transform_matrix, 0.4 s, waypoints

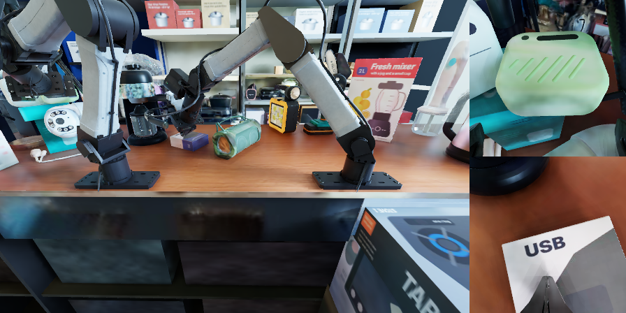R 254 204 52, 41 43 -80, 73 -69 1, 0. L 198 589 201, 76 45 -47, 51 -86 1, 97. Camera -418 -10 279, 90 2 -43, 2 -100 -1
right matrix: 0.550 0.725 0.414 0.254 0.584 -0.689 0.430 0.204 0.597 0.005 -0.802 0.052; gripper: 0.000
left matrix: 0.402 0.508 0.762 0.198 0.244 -0.861 0.445 0.589 0.882 0.007 -0.470 0.201; gripper: 0.097

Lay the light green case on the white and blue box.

right matrix: 0.560 0.729 0.393 0.253 0.608 -0.684 0.402 0.195 0.562 0.014 -0.827 0.039
left gripper: 0.098
